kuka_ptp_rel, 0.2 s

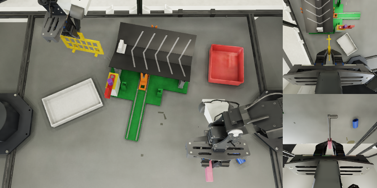R joints 13 -5 36 25 58 90, -139 -185 109, -37 2 -93, -3 -100 -1, 16. L joints 44 -5 13 -15 74 61, 219 181 202, -8 -27 -96, -97 23 1, 10. Camera -146 -1 780, 30 0 -95, -1 -100 0

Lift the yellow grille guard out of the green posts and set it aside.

R: GRIP(0.0)
L: PTP_REL {A1 1.48, A2 -0.32, A3 3.27, A4 -0.61, A5 -2.52, A6 2.16}
L: GRIP(0.0)
